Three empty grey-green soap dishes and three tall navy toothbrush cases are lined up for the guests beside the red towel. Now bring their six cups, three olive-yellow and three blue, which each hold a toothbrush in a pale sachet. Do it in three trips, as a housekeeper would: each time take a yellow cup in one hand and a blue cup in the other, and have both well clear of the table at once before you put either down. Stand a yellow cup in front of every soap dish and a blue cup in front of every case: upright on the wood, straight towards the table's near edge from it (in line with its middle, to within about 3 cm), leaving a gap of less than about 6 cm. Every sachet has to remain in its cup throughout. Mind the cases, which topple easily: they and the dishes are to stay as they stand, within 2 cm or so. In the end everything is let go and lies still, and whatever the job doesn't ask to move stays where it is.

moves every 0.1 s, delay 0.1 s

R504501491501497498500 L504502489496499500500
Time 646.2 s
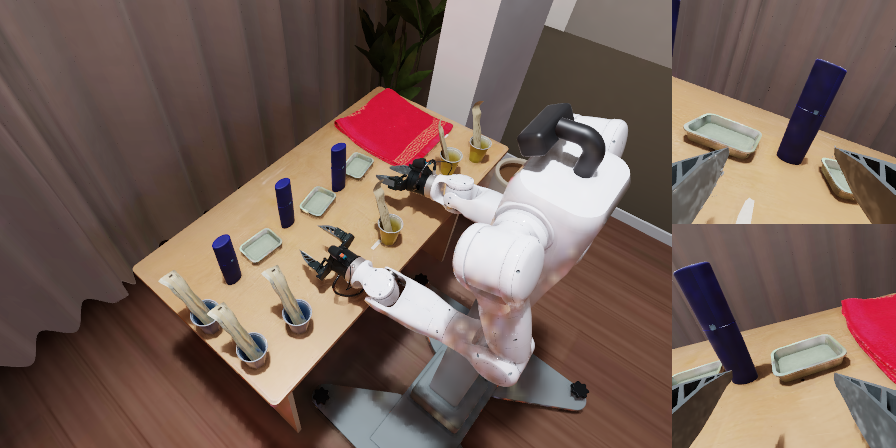C550 R537747509421522557561528574081e649721421 L480743438426509566560465572082e589720346

R509503482503494495500 L508505478492498501500
R516507467504489494500 L513508463491496501500
R521508457503486494500 L517511453490494500500
R525510452503485493500 L519512446490493500500
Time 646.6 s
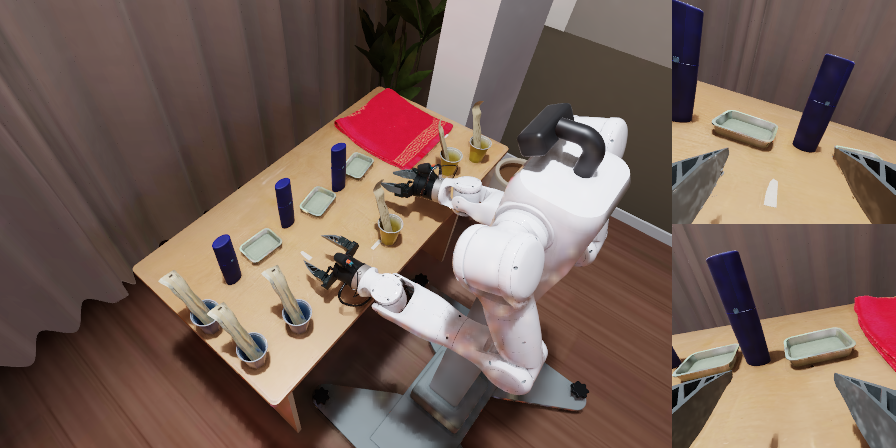C550 R541748500416524549553522582081e657719420 L483745427423515562557473578082e595717340

R526510449504484494500 L520512444491492500500
R526510447504483495500 L519513442491492499500
R526511446504483494500 L518513441491492498500
R520508448504485495500 L511510442491493499500
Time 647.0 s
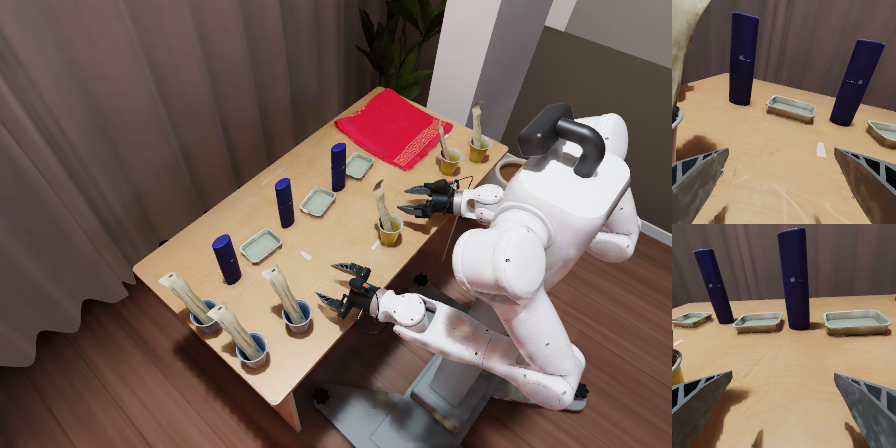C550 R551751479409528530534513593081e673711419 L491749405417523550548483586082e606708331

R514505449504487496500 L506509445491493499500
R509503455504489496500 L501507452492494498500
R506502461504490496500 L498505459492495498500
R504500470504492497500 L497503468492497499500
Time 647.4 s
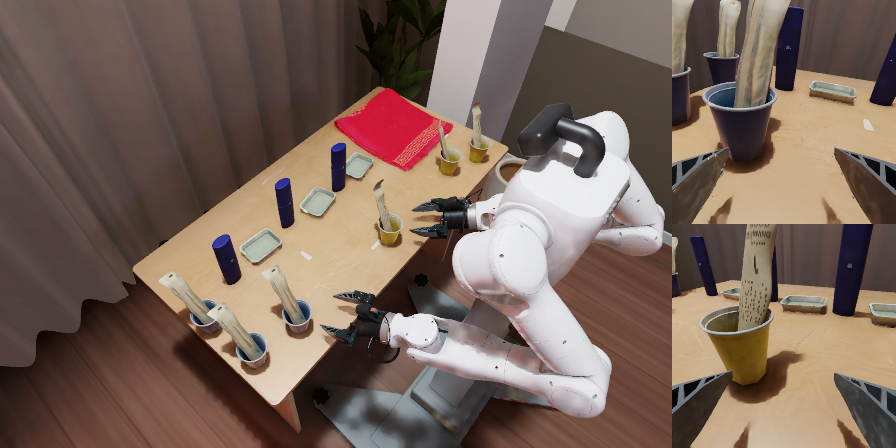C550 R556753461407532516518505598081e683703418 L493753384413530540539493592082e612699325

R503500476504494497500 L498503475492498499500
R502500486502497498500 L499502487495499499500
R501500495 L499500496
hold
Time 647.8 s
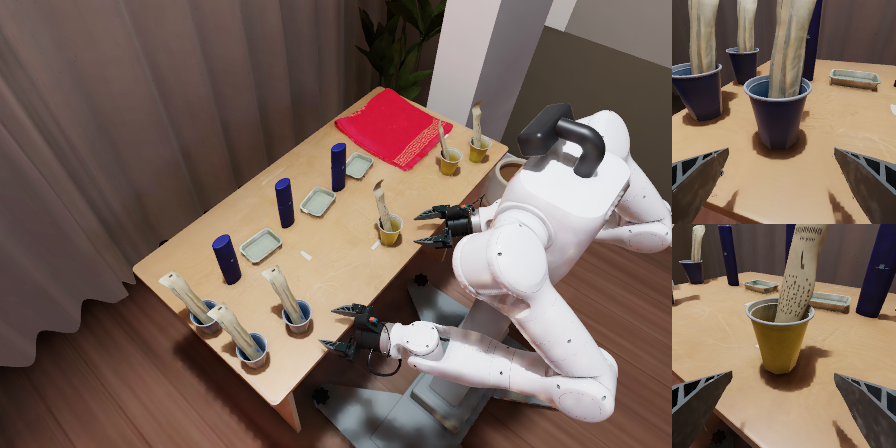C550 R557753453407534511511500599081e685701418 L492754376413534535537500593082e613697323

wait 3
R488503500 L489503503
R476507500 L478506507
R467505502 L469505510
R464504503 L466504512501499501500
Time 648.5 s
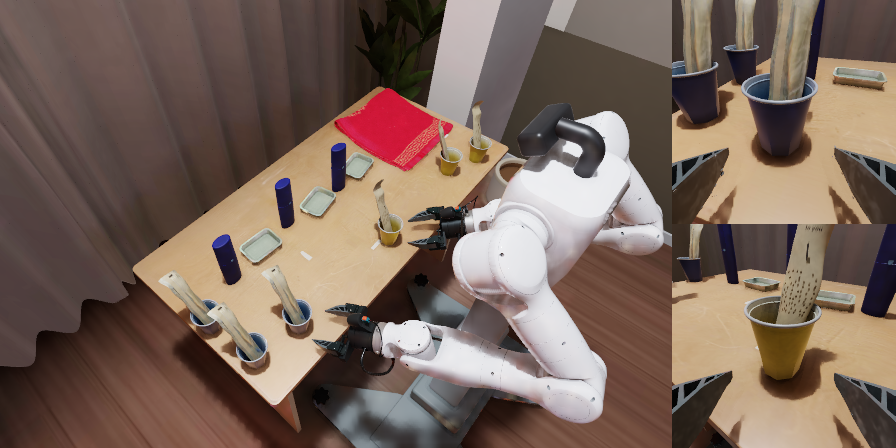C550 R551755453407535510511500599081e681705419 L487756378413535535537500593082e609701324

R464501504 L466502513
R465500504 L468500513
R473499504 L475499510
R480499503 L482499507
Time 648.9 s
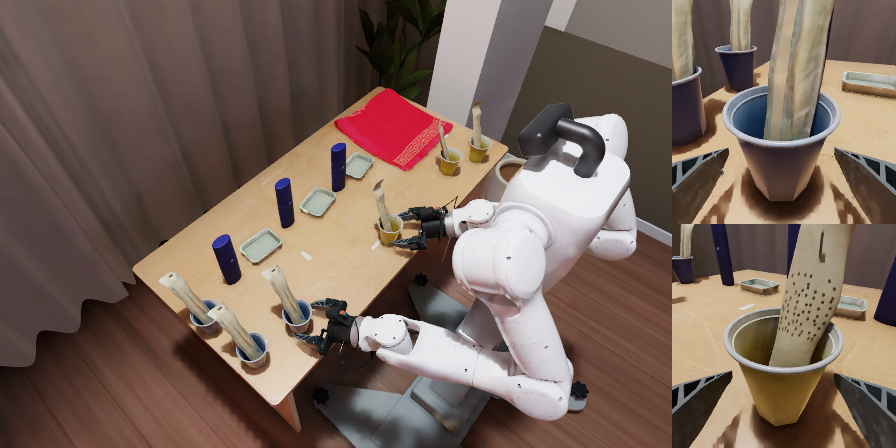C550 R538756454407535510511500599081e671713421 L474757382413534534536500593082e599710327

R490500501 L491500503
R496499500 L496499501
hold
hold
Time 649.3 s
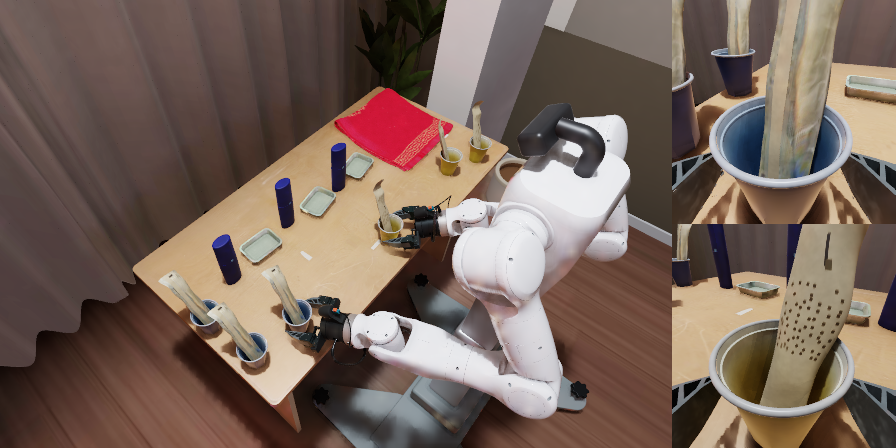C550 R535756454407535510511500599081e668715421 L471757383412534534536500593082e596712328

hold
R499500500500500501468 L500500500500500500467
R499500500500500501468 L500500500500500500467
R500501500500500500480 L500500500500500500481
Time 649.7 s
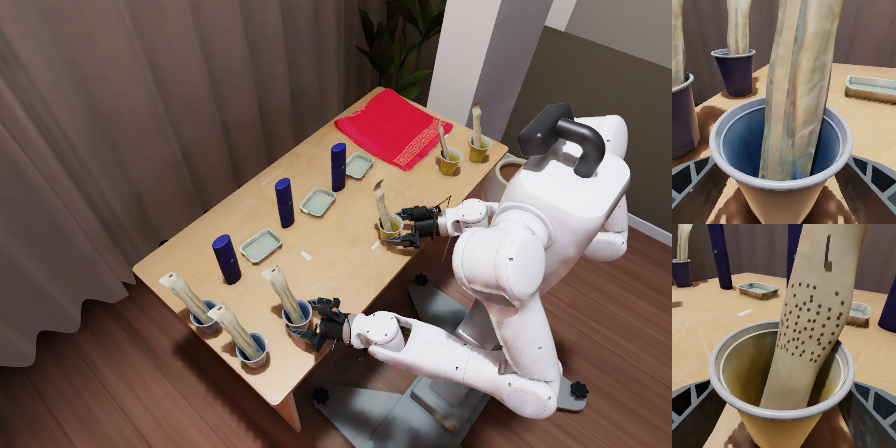C550 R535756454407534510511500599063e668715421 L471757383412534534536500593065e596712328

R500500500500500500491 L500500500500500500488
R500500500500500500491 L500500500500500500488
R500500500500500500491 L500500500500500500488
R496488499 L500490500
R492475499500498500490 L500480500
R479460497500494502490 L500467500
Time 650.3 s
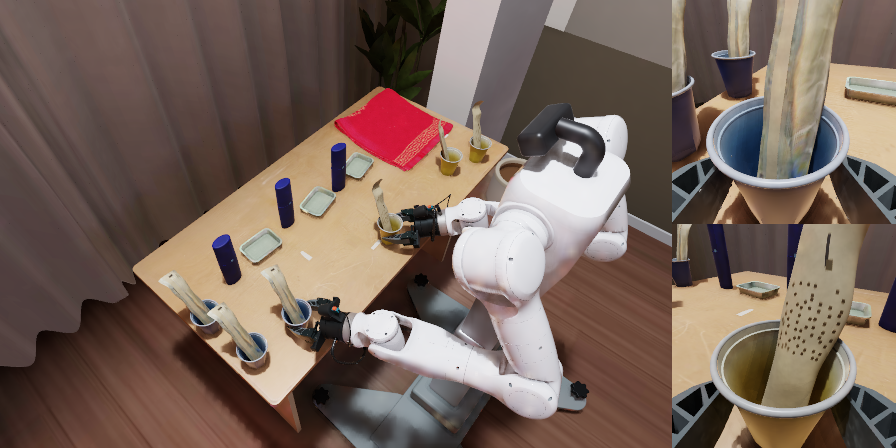C550 R534753454407535510511500599058e667715422 L471754384413534534536500593062e596712328

R468453496500492502490 L500460501500502500490
R463454496501491502490 L499458501
R463457496501491502490 L499460501500503501490
R468468497501492502490 L500468501
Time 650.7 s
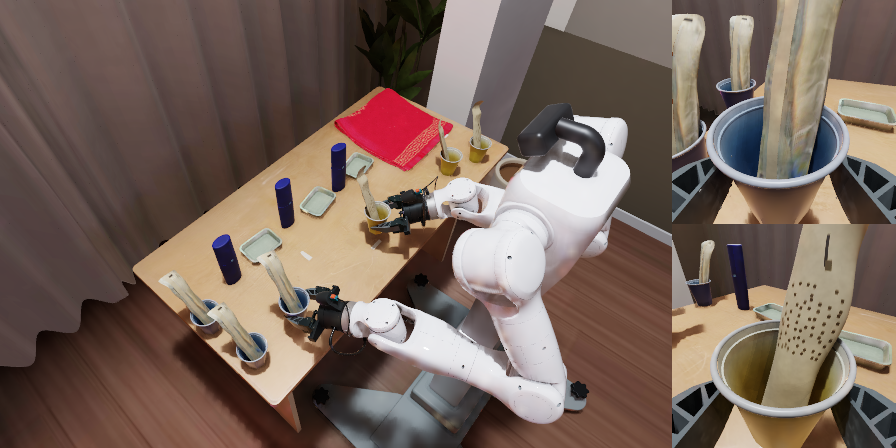C550 R522738452407536499499501600058e659719428 L471740384414535536538499592062e597710325

R471474498501493503490 L499473501500502501490
R484488499501497501490 L500486501
R494494500 L500494501
hold
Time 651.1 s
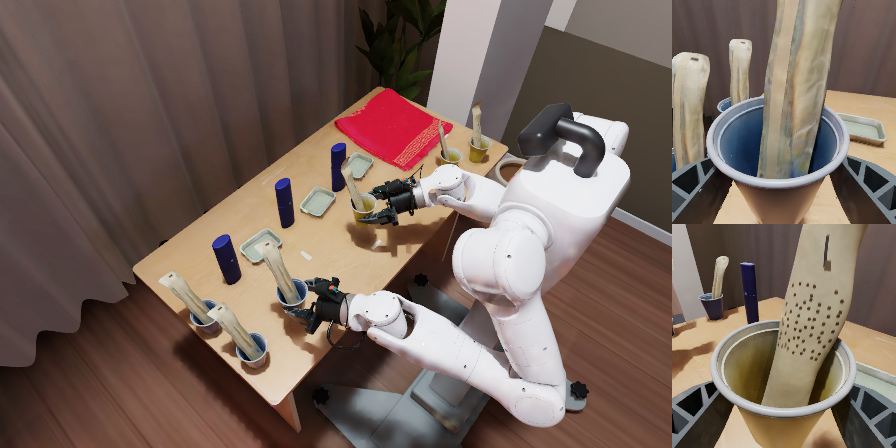C550 R514730451406534493492500600058e649723434 L470731384414534538540500592062e596709324

hold
hold
R486503498500496500490 L500499501500503500490
R471507496500492500490 L500498503499505500490
R454511495500488500490 L498498501499504501490
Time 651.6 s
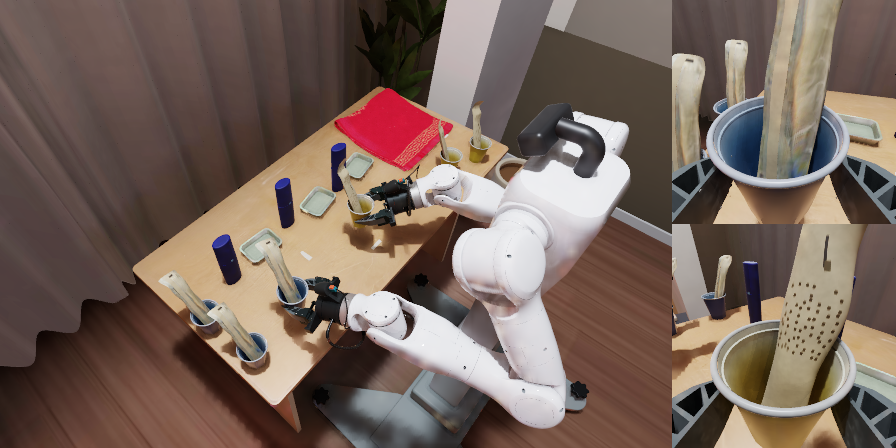C550 R510731450407534489488500599058e645723436 L470730385415534540543500591062e596709323

R444513494500486500490 L499498503500505500490
R439513493501487501490 L499499502500504500490
R438513490501487501490 L499500502500504500490
R439514483500489500490 L499501502500504500490
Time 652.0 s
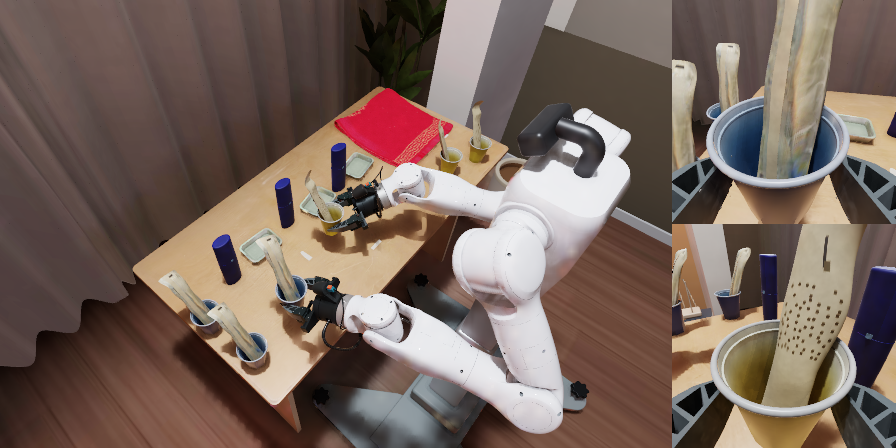C550 R488738446410534472470500595058e624721446 L470730386417534545548500588062e593709321

R440514480500492500490 L499500501500503500490
R449514473500496500490 L499500501500503500490
R457515471 L499500501500503500490
R471515470500502499490 L499500501
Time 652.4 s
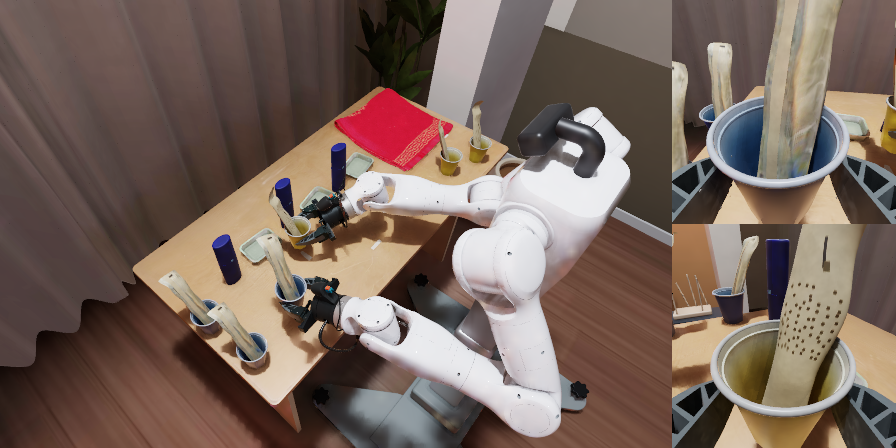C550 R466744438413534464462499592058e601714448 L469730386419534548551500586062e592708319

R481515472500505499490 L500500501500502500490
R490515478499504500490 L500500502500503500490
R495518484499502500490
R498517493
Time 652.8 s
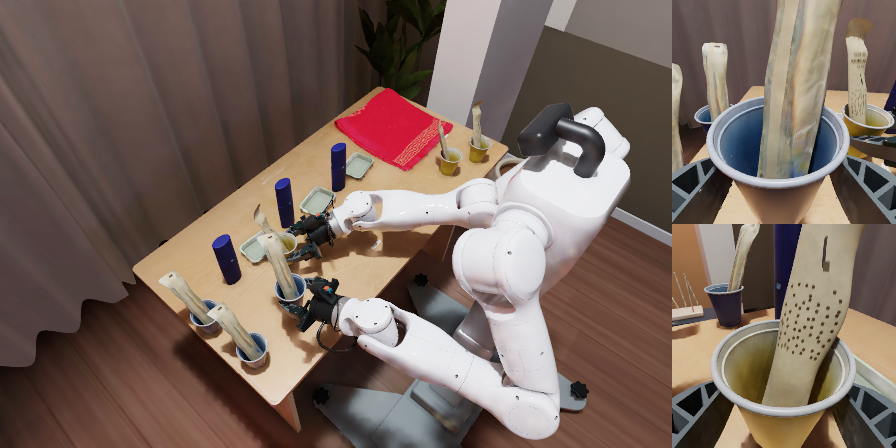C550 R459750428411534469467499594058e593710442 L469730387421535550553501584062e591708318

R500513496 L500500501500502501490
R500509498e497497506
R500508499e498497507 L499501500
R501506502
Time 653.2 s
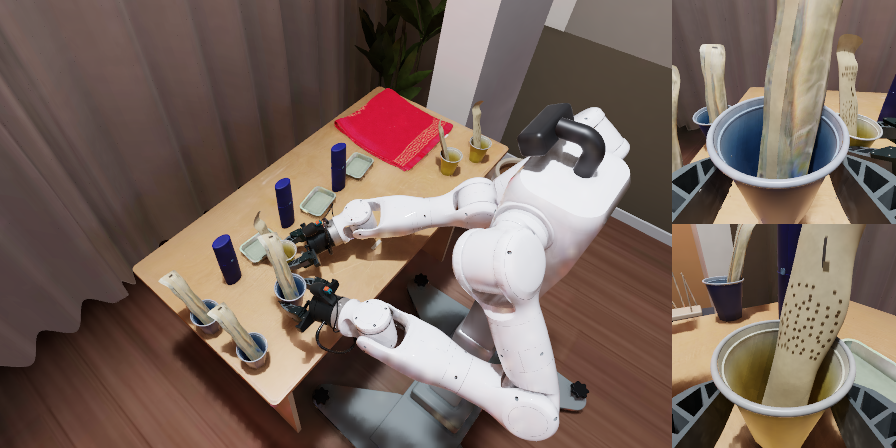C550 R459754426411533469468500595058e592709441 L469730387421534551555501584062e590708318

R501503502
hold
hold
hold
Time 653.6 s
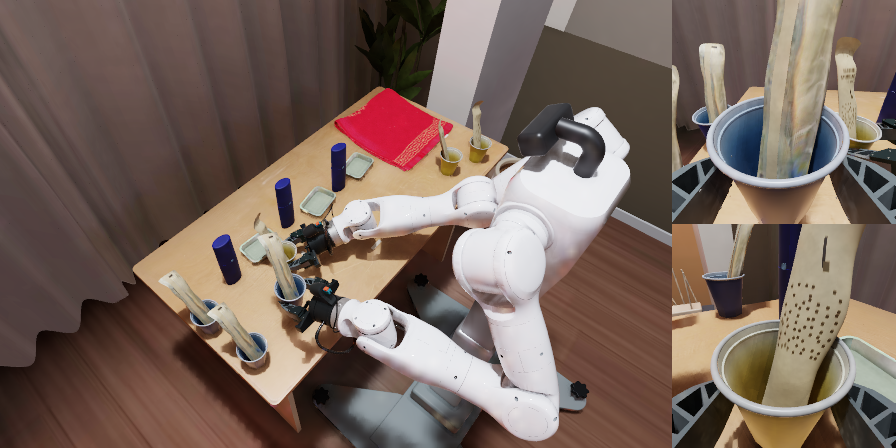C550 R459755427411534469467500594058e591709442 L469730387421534551555501584062e590708317

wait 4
R500501500500501500524
R500501500500501500524
R500500499500500500516
hold
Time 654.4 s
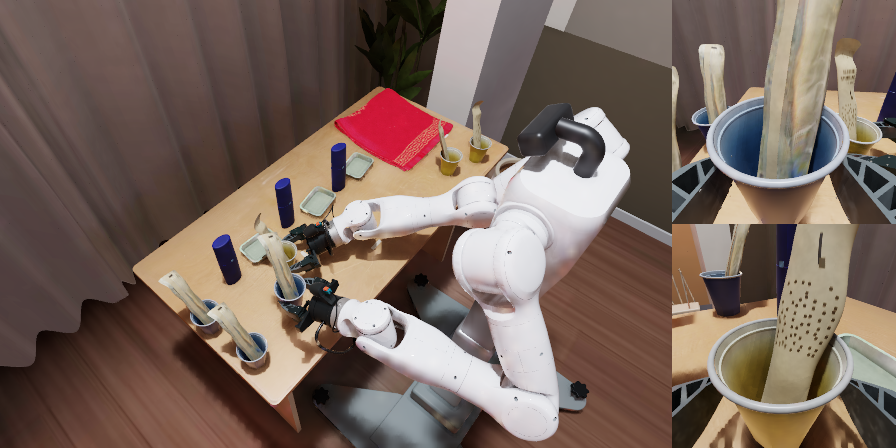C550 R459756427411534470468500595079e592709442 L469730387421534551555501583062e590708317

hold
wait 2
R512499505 L505501510500502500490
R524499511 L510503519500504499490
R541504523500501499500 L516504533501507499490
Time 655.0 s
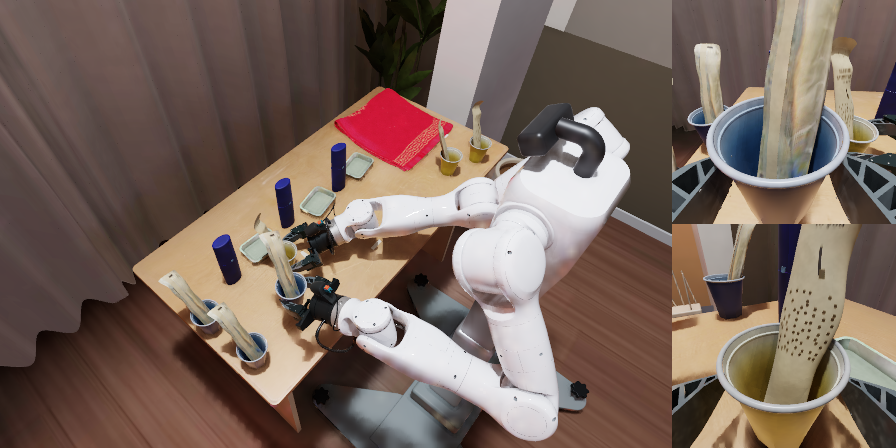C550 R461754428411533470468499595080e596711443 L470731389422534553557501582062e590708318

R551505531500503499500 L520505542500509500490
R557505537500505499500 L523506549500510500490
R559505539500506499500 L525506552501510500490
R560504538500508499500 L525507552501510500490
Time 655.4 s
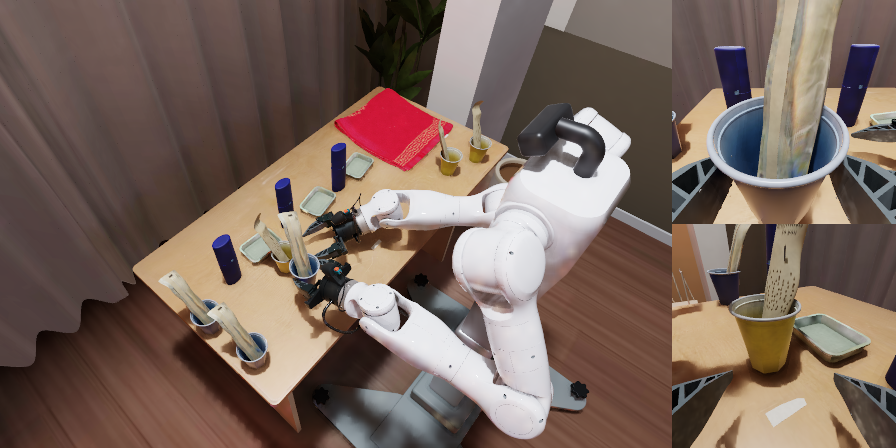C550 R480754440410534474472500596080e617720446 L478733407430534562566501575062e587710319

R561504537500509499500 L526508553500511500490
R562504535500511499500 L525507553500511500490
R563504535500512499500 L525507552500510499490
R563505532499511499500 L525507552500510499490
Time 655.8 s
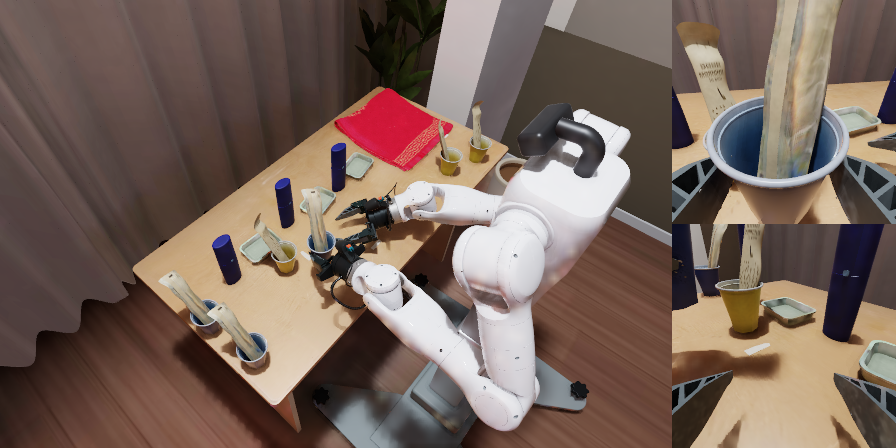C550 R504754455407533486485500599080e640722446 L488736428440534572577501564062e581714324

R562504533500512499500 L526507553501510500490
R562504534500512499500 L525507553501510500490
R562503533500512499500 L525506553500511499490
R562504533500513498500 L525506553500511500490
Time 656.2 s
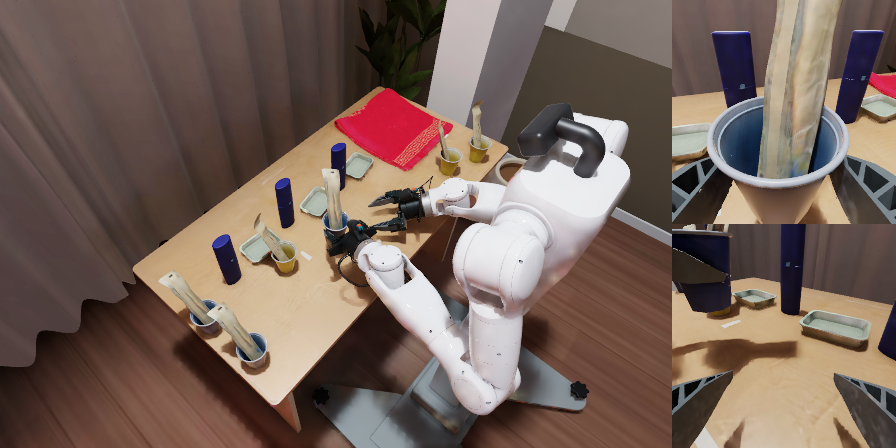C550 R527753468406533502502500600080e662718442 L498739449451534580585500552062e575719332

R562503532500512498500 L524506553501510500490
R563503532500512499500 L526508553501510500490
R563503533500513499500 L525508552500510500490
R562504532500513498500 L524510551500510500490
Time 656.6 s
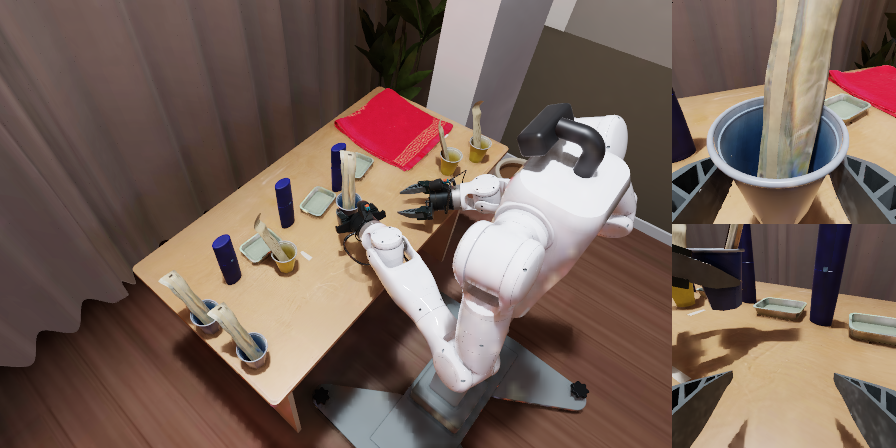C550 R551753482407533519520501598080e678709436 L508743470463534586592500539062e568723344

R562503532500512498500 L520510549500509500490
R558503531500511498500 L516511543500508500490
R554503529500511498500 L512510538500507500490
R545502523500509499500 L507512529500504500490
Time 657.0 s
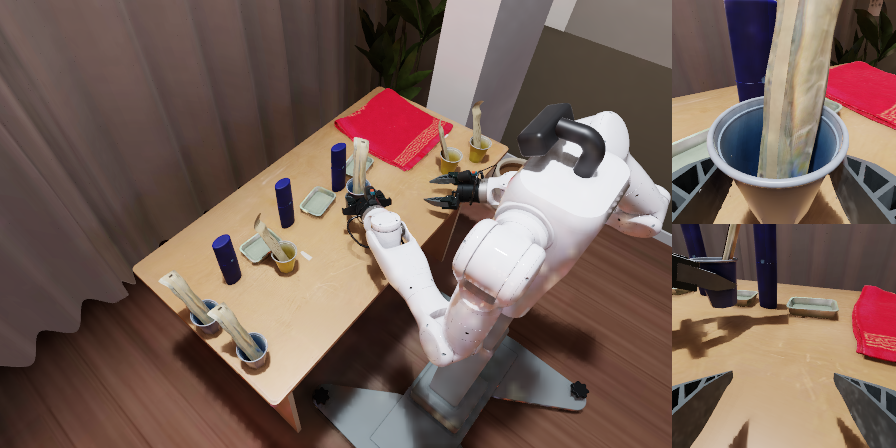C550 R574753496412534534536500593080e688700429 L515748488474534590596500528062e563724357

R539502519500508499500 L505513523500503500490
R530502515499506499500 L504514515
R524502512499505500500e507491499 L503513510
R518502510500503500500 L503511505
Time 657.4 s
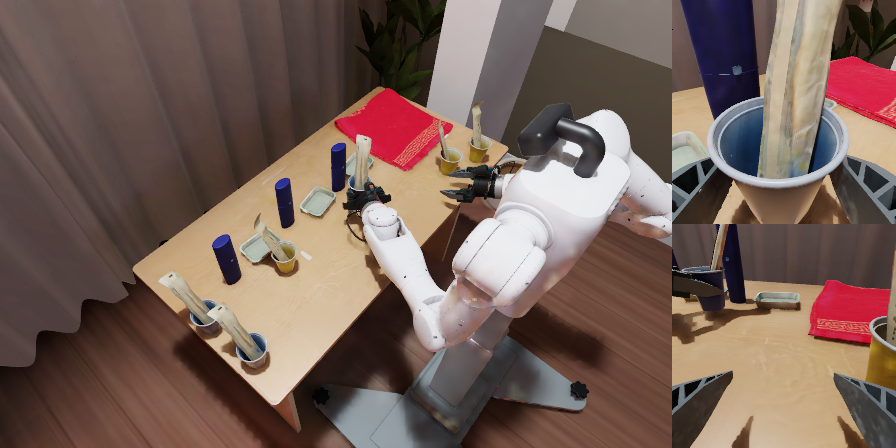C550 R588753503416534542545501589080e692696425 L516753497478534591597500524062e560724364

R514503507500502498500 L502509503500501500490
R510501506 L501507502
R508500505500502500500 L501506501
R505500503 L502503501
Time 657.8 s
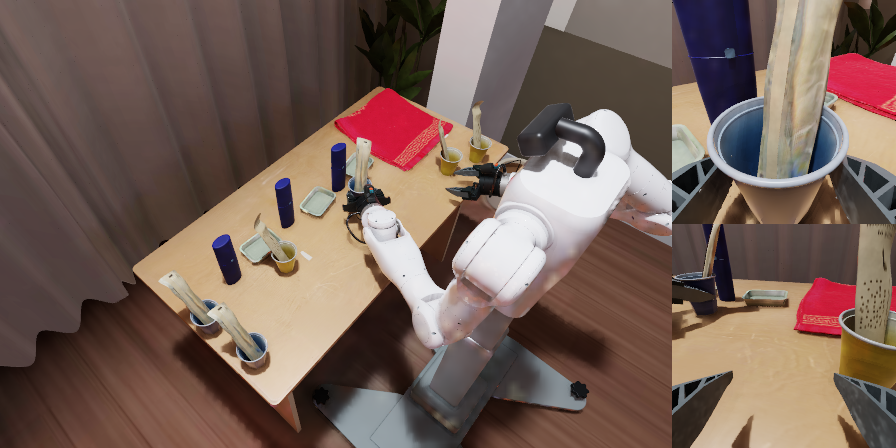C550 R592753505417535545548501588080e693694425 L516757497478534591597500523062e560723366

R504501501 L502501501
R503501501 L502501501
R502501501 L502501501
R502501501 L502501500
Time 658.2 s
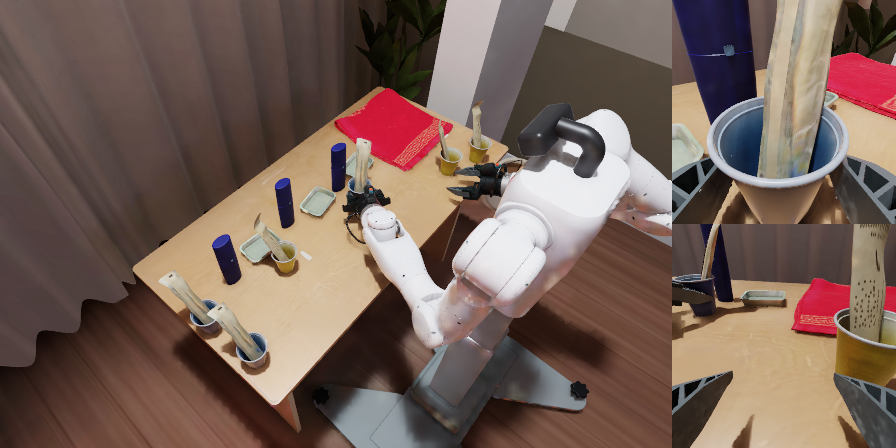C550 R593753506418534545548501588080e693693425 L516757498478534591597500523062e560723366

R502501501
hold
hold
hold
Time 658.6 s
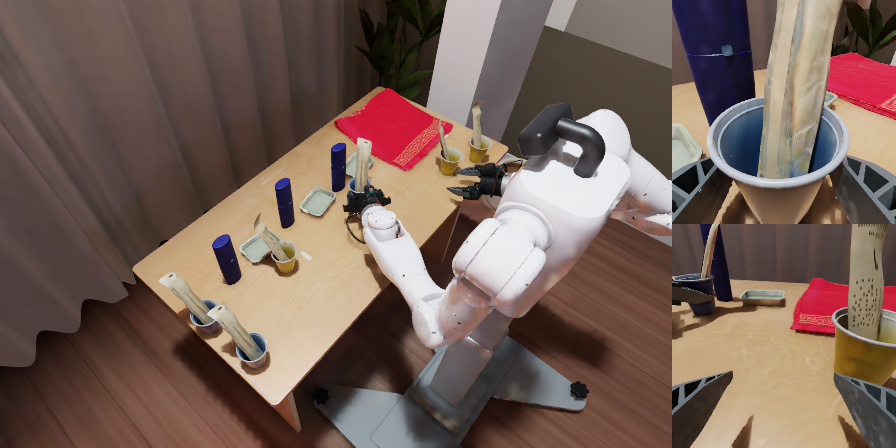C550 R593754506418534545549501587080e693693425 L517757498478534591597500523062e560723366

hold
L501501500500500500521
L500501500500500500521
L500500500500500500514
hold
